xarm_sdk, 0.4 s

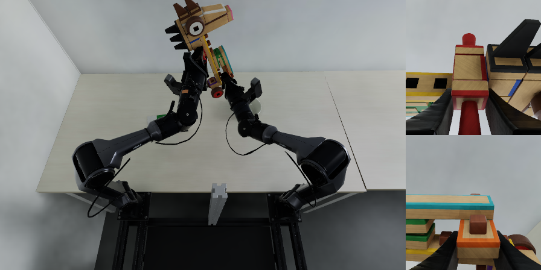R 412 -60 323, 95 31 1, 12 -34 -93, 31. L 379 34 460, 97 -18 16, -10 30 95, 31. Camera -170 16 934, 48 1 -88, 2 -100 0
right.set_servo_cartesian([412.0, -60.5, 323.4, -89.6, -21.3, -71.8])
right.set_gripper_position(261)
left.set_servo_cartesian([378.8, 33.8, 459.9, 80.3, 15.6, 76.9])
left.set_gripper_position(260)

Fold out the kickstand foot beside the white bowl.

right.set_servo_cartesian([423.7, -95.3, 343.3, -89.7, -44.4, -72.2])
right.set_gripper_position(0)
left.set_gripper_position(0)
